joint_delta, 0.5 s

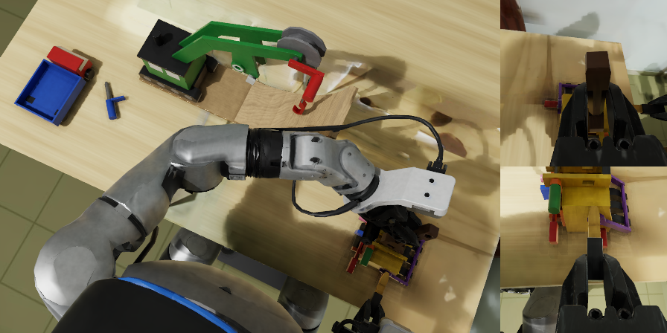R joints 55 -69 36 -37 36 -25 -39, 110 -214 69, 80 -4 -60, -3 -100 1, 13. L joints -73 3 -68 29 -66 33 -26, 228 -210 141, -15 -87 -47, -96 2 27, 15. Camera 107 -5 712, 19 9 -98, 43 -90 0

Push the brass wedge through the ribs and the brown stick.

R503499503495497496503487 L500500500501500500500485
